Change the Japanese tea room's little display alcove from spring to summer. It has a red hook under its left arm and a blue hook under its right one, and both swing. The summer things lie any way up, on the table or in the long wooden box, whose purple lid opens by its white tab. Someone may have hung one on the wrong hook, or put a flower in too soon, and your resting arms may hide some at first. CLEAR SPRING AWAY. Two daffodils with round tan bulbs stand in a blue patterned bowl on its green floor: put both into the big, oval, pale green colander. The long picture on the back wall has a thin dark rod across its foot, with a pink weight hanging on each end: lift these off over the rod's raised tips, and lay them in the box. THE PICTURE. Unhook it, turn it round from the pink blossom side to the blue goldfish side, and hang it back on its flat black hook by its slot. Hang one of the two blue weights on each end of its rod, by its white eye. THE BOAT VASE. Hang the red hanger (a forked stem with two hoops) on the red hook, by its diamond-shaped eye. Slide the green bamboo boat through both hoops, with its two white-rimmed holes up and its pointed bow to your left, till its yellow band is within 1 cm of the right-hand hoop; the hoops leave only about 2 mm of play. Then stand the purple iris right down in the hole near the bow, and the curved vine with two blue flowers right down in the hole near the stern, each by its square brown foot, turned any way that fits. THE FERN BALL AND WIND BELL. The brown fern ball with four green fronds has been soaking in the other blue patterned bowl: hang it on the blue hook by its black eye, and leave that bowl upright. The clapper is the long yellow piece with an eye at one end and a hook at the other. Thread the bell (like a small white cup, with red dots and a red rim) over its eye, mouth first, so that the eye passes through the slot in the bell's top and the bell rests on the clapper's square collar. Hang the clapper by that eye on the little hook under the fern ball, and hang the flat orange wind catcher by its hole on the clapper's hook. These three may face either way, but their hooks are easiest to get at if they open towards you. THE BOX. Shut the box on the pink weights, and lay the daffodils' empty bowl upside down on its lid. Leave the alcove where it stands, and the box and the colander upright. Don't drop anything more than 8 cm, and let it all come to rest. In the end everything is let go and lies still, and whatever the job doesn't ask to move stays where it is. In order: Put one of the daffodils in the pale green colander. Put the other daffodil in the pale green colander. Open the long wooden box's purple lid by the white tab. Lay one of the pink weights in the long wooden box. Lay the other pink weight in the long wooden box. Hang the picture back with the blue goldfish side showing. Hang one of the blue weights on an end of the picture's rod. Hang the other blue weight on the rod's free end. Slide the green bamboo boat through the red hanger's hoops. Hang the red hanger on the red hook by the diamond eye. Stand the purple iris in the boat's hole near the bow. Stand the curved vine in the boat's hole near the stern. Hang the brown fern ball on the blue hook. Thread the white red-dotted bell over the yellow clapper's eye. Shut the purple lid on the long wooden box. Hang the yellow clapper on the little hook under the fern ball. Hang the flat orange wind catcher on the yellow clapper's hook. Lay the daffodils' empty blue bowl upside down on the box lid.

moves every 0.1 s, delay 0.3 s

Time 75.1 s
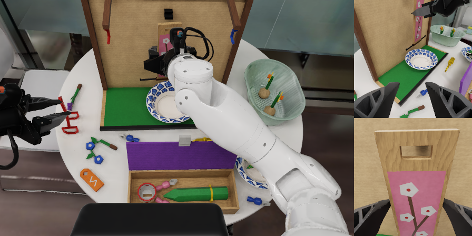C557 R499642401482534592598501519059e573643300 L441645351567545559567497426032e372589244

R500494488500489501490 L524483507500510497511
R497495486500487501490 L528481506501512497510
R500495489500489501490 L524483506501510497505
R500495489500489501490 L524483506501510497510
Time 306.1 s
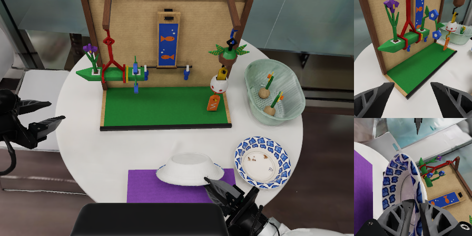C557 R521664313428502569525408529002e616599255 L433649350558547567575500434045e373598235

R500508499
R500508499
R500508499
R500507500
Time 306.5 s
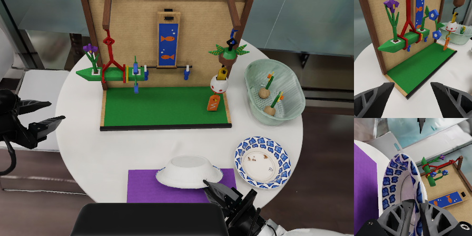C557 R521668313427502569525408529002e616602257 L433649350558547567575500434045e373598235

R500504500
R500502500
hold
hold
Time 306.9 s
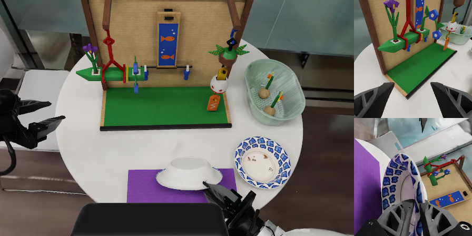C557 R521669313427502569525408529002e616604259 L433649350558547567575500434045e373598235

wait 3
R501506501501501503499
R501511502502501506499
R500513496500500504499
R500511491
R501511488498500500514
R501512488497500500505
